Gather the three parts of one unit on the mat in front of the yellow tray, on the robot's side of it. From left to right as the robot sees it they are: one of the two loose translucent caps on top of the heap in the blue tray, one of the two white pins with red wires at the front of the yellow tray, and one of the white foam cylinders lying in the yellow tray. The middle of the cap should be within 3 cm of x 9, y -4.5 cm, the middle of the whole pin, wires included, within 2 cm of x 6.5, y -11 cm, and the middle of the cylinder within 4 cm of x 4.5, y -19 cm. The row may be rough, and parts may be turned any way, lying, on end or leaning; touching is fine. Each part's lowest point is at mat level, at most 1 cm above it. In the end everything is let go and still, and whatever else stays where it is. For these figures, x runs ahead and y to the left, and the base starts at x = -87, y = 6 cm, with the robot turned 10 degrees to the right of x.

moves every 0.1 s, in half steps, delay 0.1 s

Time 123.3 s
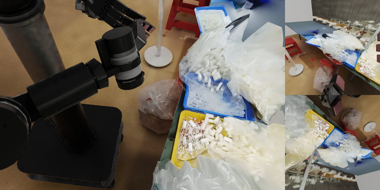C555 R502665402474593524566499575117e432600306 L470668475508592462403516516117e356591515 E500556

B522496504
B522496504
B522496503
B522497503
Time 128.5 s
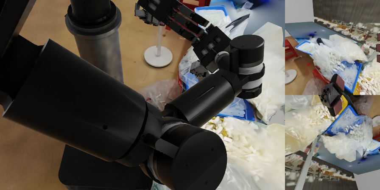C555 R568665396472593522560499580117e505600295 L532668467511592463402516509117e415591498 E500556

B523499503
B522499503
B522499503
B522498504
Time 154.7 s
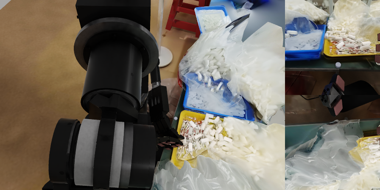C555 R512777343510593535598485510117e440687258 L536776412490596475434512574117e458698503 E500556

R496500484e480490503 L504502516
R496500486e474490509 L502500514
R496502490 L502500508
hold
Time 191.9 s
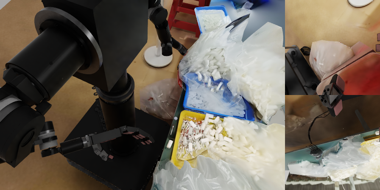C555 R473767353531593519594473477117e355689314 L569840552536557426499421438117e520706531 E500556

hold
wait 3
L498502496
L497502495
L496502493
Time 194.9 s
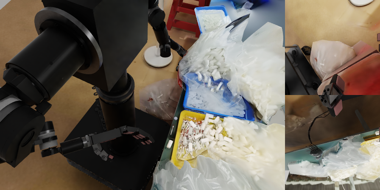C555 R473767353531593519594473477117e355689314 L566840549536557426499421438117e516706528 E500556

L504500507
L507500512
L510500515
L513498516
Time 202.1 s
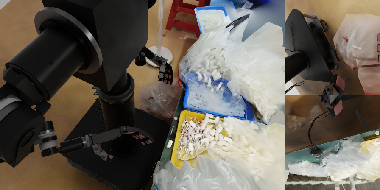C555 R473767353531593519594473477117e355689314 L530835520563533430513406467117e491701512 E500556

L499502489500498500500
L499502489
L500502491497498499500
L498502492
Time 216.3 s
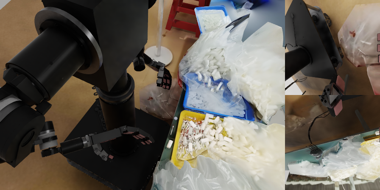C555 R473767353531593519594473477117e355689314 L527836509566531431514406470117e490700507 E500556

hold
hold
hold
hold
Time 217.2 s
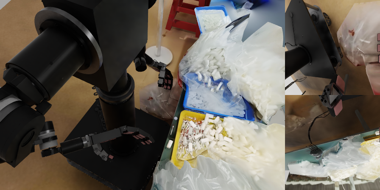C555 R473767353531593519594473477117e355689314 L529836508566531431514406470117e491701506 E500556

L513496486
L508496482
L506496481
L498498480
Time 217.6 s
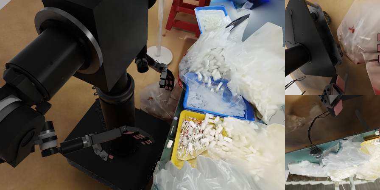C555 R473767353531593519594473477117e355689314 L532835505566532431514406470117e491700503 E500556

L493500483
L490500482
L488500482
L489502483
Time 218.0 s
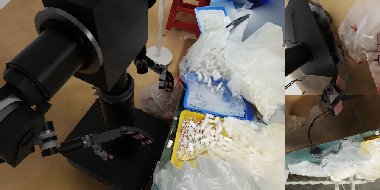C555 R473767353531593519594473477117e355689314 L530835501566532431514406470117e491699501 E500556

L491502484
L491502487
L488502491
L486504499
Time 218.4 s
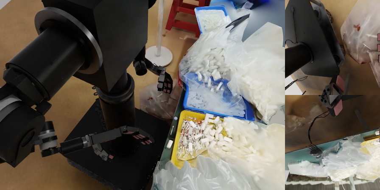C555 R473767353531593519594473477117e355689314 L528835499566531431514406470117e491699500 E500556

L485504506
L486504508
L487504509
L496502518
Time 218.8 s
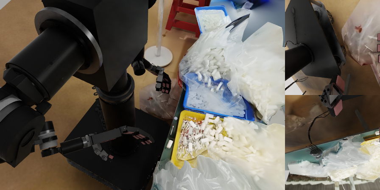C555 R473767353531593519594473477117e355689314 L525836499566531431514406470117e491700502 E500556

L506500524
L510500526
L506500519
L510500518
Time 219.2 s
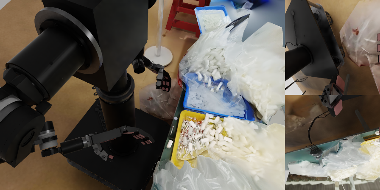C555 R473767353531593519594473477117e355689314 L526836504566531431514406470117e491700504 E500556

L513500520
L512500518
L514502504
L517502493
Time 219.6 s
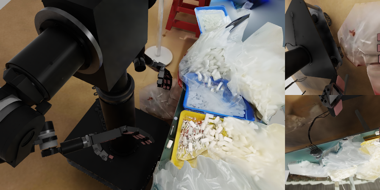C555 R473767353531593519594473477117e355689314 L528836507566531431514406470117e491700506 E500556

L517500489
L513498486
L509496484
L508496482
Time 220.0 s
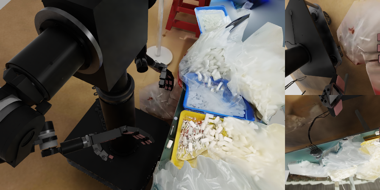C555 R473767353531593519594473477117e355689314 L531836505566532431514406470117e492700503 E500556

L501498481
L495498482
L490500482
L490500482
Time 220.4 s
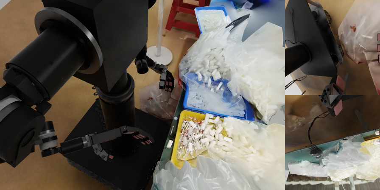C555 R473767353531593519594473477117e355689314 L530835502566532431514406470117e491700501 E500556

L490500482
L489502483
L490502485
L492502489
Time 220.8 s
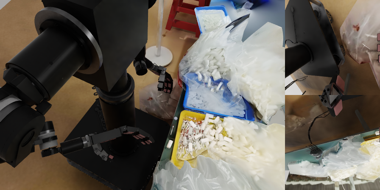C555 R473767353531593519594473477117e355689314 L528835499566532431514406470117e491699500 E500556

L488502495
L485504501
L490504503
L491502505
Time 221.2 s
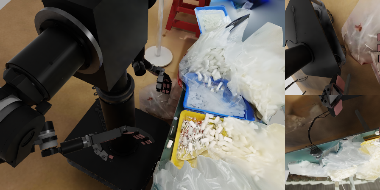C555 R473767353531593519594473477117e355689314 L526836498566531431514406470117e491699500 E500556

L489502506
L491504505
L497502506
L500500509
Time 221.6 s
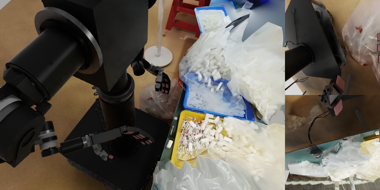C555 R473767353531593519594473477117e355689314 L524836499566531431514406470117e491700502 E500556

L500500509
L500500509
L500500509
L501502506
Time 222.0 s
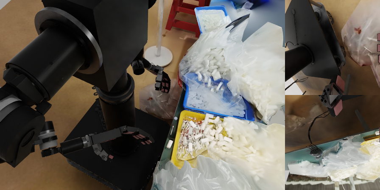C555 R473767353531593519594473477117e355689314 L524836501566531431514406470117e491700503 E500556

L502502504
L503500505
L503500505
L500500504
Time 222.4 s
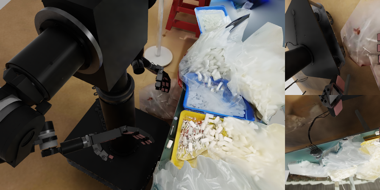C555 R473767353531593519594473477117e355689314 L524836502566531431514406470117e491700504 E500556

L500500504
L500500504
L502500504
L502500504
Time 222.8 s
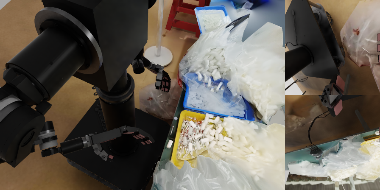C555 R473767353531593519594473477117e355689314 L524836503566531431514406470117e490700504 E500556

L501500506
L501500506
L502500504
L502500504
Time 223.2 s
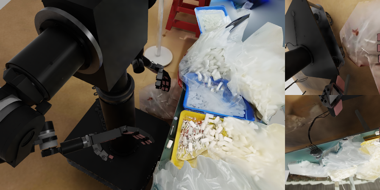C555 R473767353531593519594473477117e355689314 L525836504566531431514406470117e490700504 E500556

hold
hold
L501500502
hold
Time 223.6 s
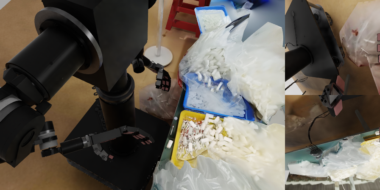C555 R473767353531593519594473477117e355689314 L525836504566531431514406470117e490700504 E500556

hold
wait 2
L486488508
L472476515
L454460525
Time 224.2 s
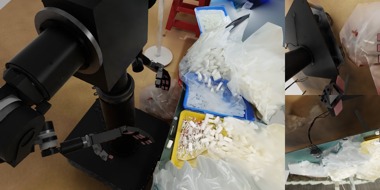C555 R473767353531593519594473477117e355689314 L524834506566531431514406470117e487698504 E500556

L444448531
L448458526
L460468519
L481484511
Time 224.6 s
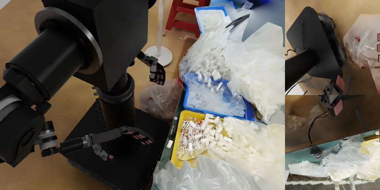C555 R473767353531593519594473477117e355689314 L514825511566531431514406470117e475692502 E500556

L492496502
hold
hold
hold
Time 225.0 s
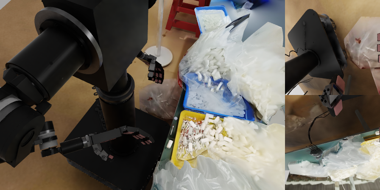C555 R473767353531593519594473477117e355689314 L512823512566531431514406470117e473690502 E500556

hold
hold
hold
hold
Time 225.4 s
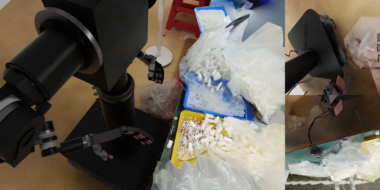C555 R473767353531593519594473477117e355689314 L512823512566531431514406470117e473690502 E500556

hold
hold
hold
hold
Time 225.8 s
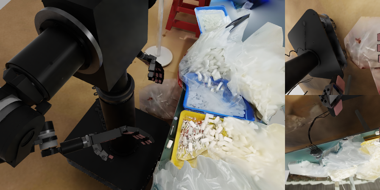C555 R473767353531593519594473477117e355689314 L512823512566531431514406470117e473690502 E500556

hold
hold
hold
hold
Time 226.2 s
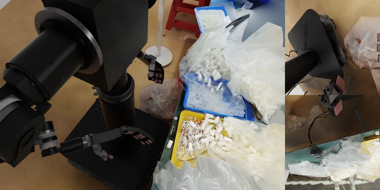C555 R473767353531593519594473477117e355689314 L512823512566531431514406470117e473690502 E500556

done
